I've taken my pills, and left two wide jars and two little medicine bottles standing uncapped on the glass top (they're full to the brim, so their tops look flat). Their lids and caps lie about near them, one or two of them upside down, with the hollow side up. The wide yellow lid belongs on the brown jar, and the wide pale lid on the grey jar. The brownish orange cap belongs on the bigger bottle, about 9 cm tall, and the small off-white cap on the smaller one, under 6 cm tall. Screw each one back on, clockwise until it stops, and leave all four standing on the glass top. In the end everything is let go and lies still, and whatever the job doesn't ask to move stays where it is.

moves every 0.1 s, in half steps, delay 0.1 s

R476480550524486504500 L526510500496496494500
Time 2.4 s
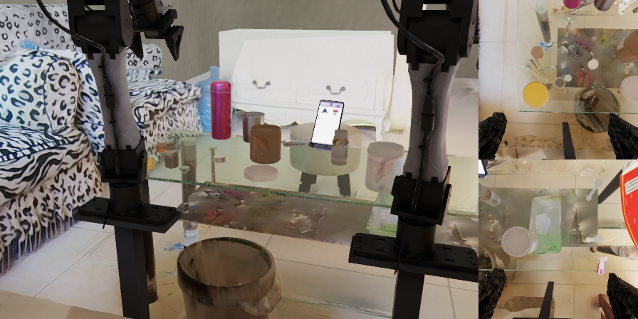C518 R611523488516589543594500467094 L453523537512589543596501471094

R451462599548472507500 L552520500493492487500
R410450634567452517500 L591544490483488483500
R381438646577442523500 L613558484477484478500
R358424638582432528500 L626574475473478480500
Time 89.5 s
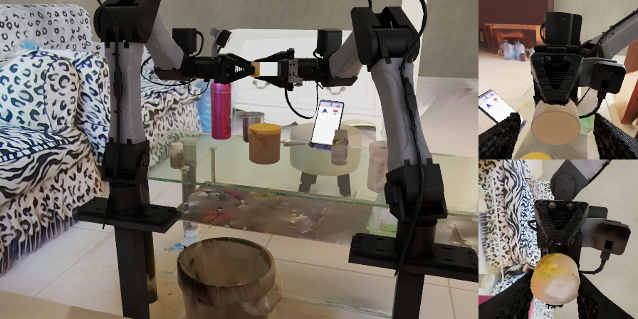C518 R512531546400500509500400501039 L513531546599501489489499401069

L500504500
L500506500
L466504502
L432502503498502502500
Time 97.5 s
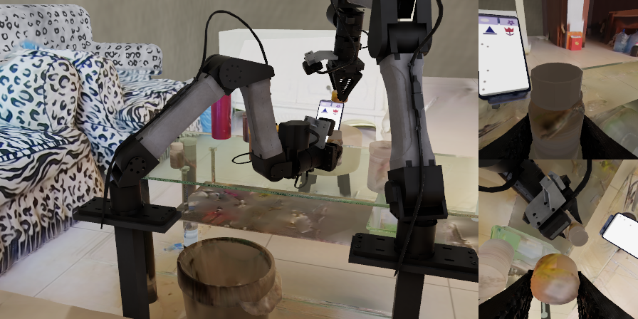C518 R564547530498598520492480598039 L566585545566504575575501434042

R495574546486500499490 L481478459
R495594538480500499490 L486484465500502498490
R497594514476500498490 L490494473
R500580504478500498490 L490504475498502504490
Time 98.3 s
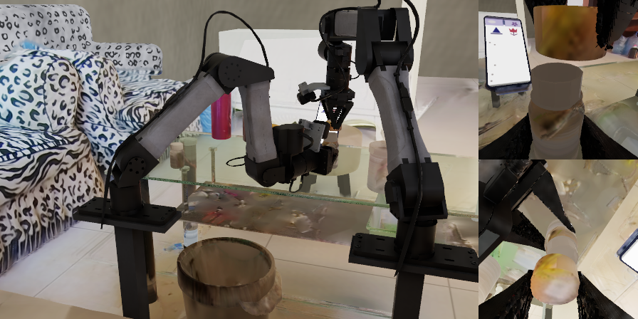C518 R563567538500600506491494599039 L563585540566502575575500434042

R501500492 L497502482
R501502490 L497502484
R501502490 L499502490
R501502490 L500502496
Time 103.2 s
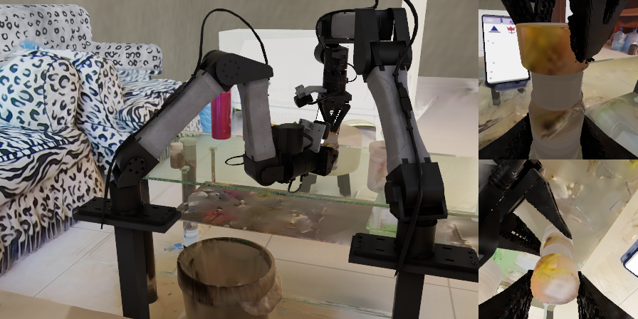C518 R562569537500600504491496600039 L562585538566505575575501434042

R504572478476526496490 L494520494
R502568476476550496490 L494518494
R500566476476572498490 L494520496
R500560476478584498490 L494520496
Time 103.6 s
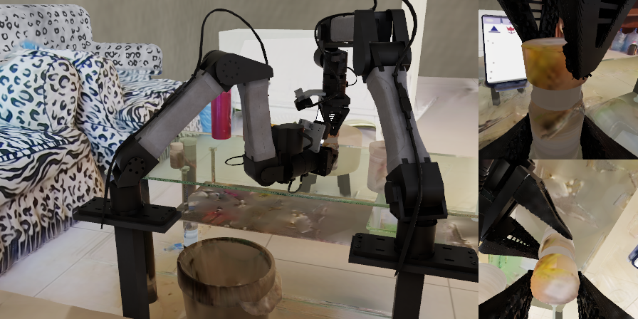C518 R562571537501600503504497600039 L562585537566504575575501433042

R500556476478590498490 L496518498
R500554478478592496490 L494518498
R500552478480592497490 L494518498
R500552478480594497490 L496518498
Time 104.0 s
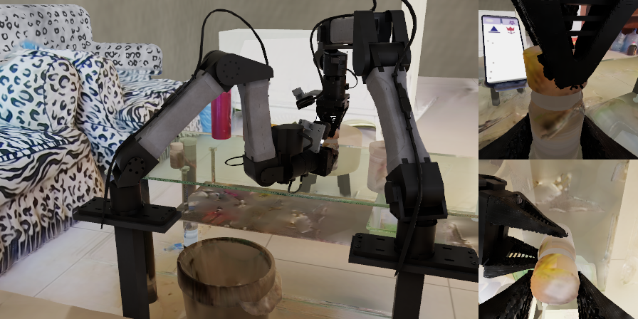C518 R562572536501600502544498590039 L562585537567504575575501433042

R502548478480594497490 L496518498
R501548480480594497490 L496518498
R503548480480596497490 L498518498
R503548480482596497490 L498518500
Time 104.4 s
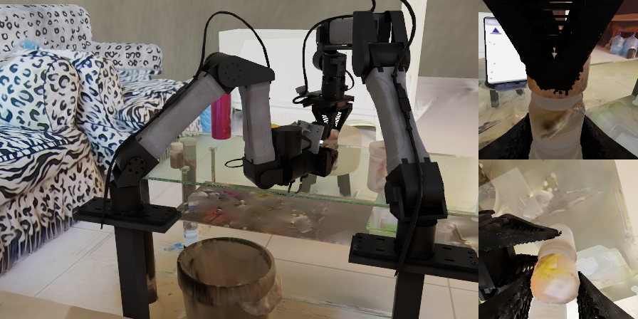C518 R561573536501600501578499563039 L562585537567502575575500433042

R505546480482596497490 L498518500498500506490
R505546480482596497490 L498516500
R505546480482596497490 L498516500498500506490
R505546480482596497490 L498516500498500506490
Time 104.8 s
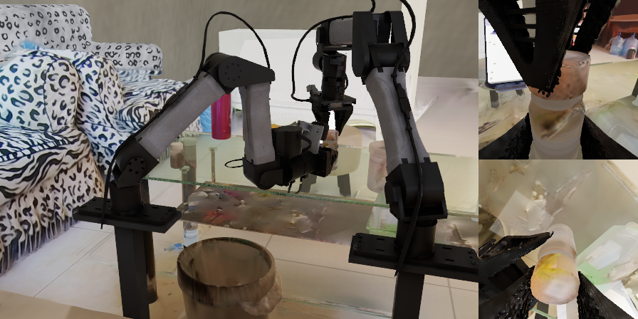C518 R561573536501600500597499523039 L562585537567501575575500433042

R505546482482596497490 L498518500498500506490
R505546482482596497490 L498518500498500506490
R507546480482596497490 L498516500498500506490
R507546480482596495490 L498516500498500506490
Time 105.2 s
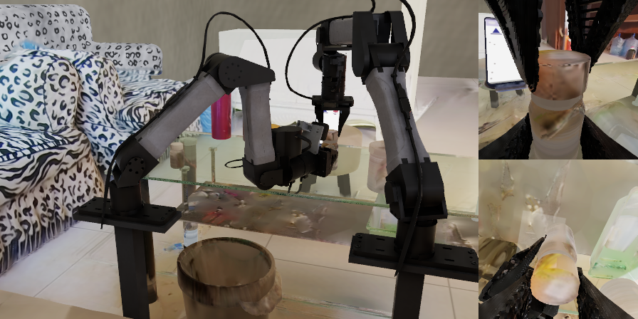C518 R561573536500600500598500478039 L562584537567501575575499433042

R507546482482596495490 L498516500498500506490
R507546480482596495490 L498516500498500506490
R507546480482596495490 L498516500498500506490
R507546480482596495490 L498516500498500506490
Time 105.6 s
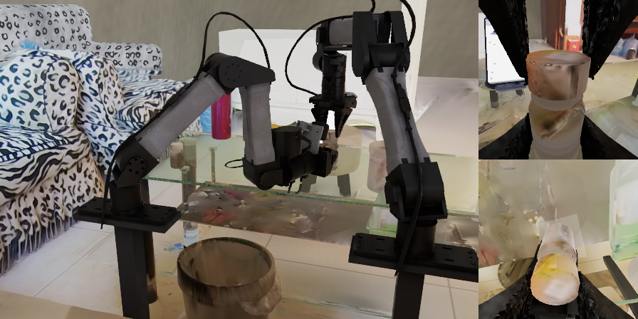C518 R561573536500600500579500438039 L562584537567501575575499433042

R507546480482596495490 L498518500498500506490
R507546480482596495490 L498518500498500506490
R507546480482596495490 L498516500498500506490
R507546480480598495490 L498516500498500506490
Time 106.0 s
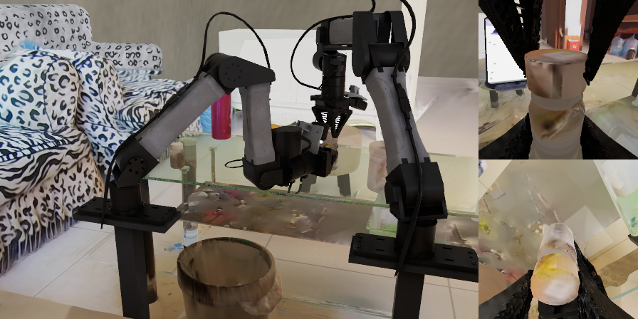C518 R561573537500600500545500411040 L562585537567501575575499433042

R507546480480596497490 L498516500498500506490
R507546480480596497490 L498516500497500508490
R507546480480596495490 L498518500497500508490
R509546481480596495490 L498516500498500506490
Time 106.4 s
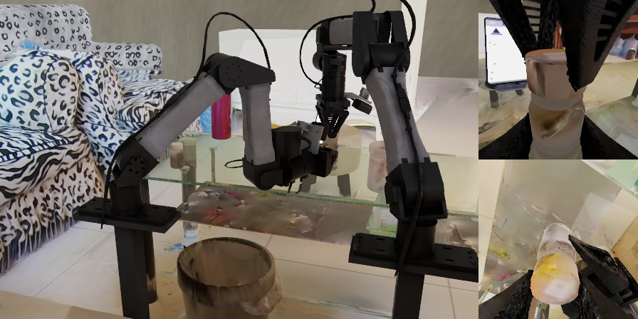C518 R561573537500600500502500400040 L562584537567501575575499433042

R509546481480572495490 L498514500498500506490
R509546481480546497490 L498516500498500506490
R509546481480524497490 L498516500498500506490
R509546481480512497490 L498516500498500506490
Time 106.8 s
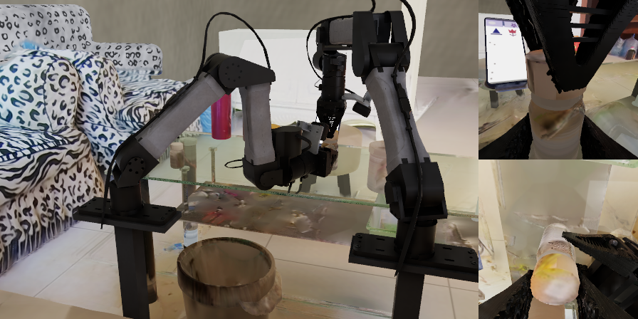C518 R561573537500600500470500405040 L562584537567501575575499433042

R508546478480508497490 L498516500497500508490
R507546480480506497490 L498516500497500508490
R508544478482504497490 L498516500498500506490
R505542480482502497490 L498514500498500506490
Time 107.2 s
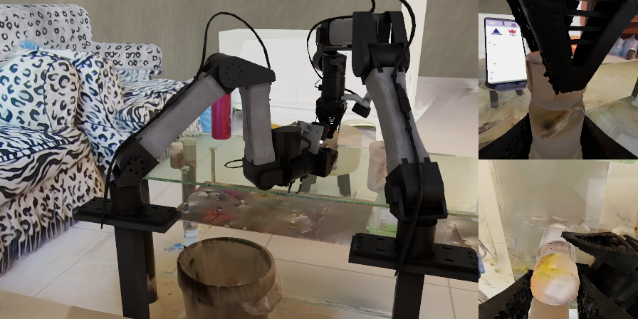C518 R561573537500600500466500406040 L562585537567501575575499433042

R506542478482500497490 L498514500498500506490
R503520486490500499490 L498514500
R502496496498498500490 L498514500498500506490
R502484498502498500490 L498514500
R500472500504498500490 L498514500
R500470500506452498490 L498514500
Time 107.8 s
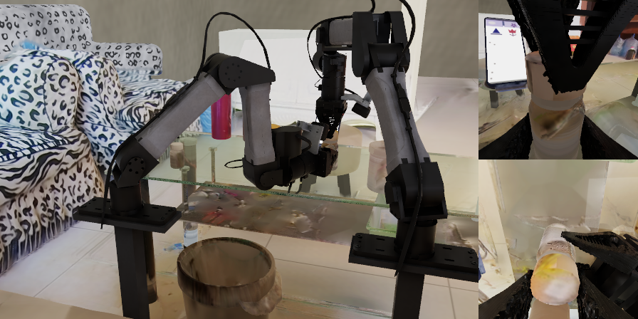C518 R561573537500600500466500406040 L562585537567501575575499433042

R502470500506408498490 L498514500
R502472500506368496490 L498514500
R502472500506348496490 L498514500
R500472500506336494490 L498514500
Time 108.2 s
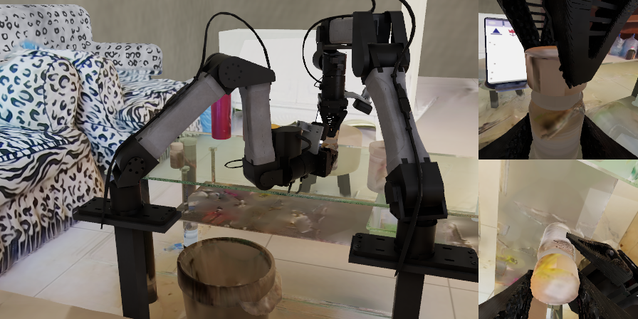C518 R561572536500600500502500400040 L562585537567501575575499433042

R502472502506332494490 L498514500
R502472502506328494490 L498514500498500506490
R502472502506328494490 L498514500
R502474502506326494490 L498514500
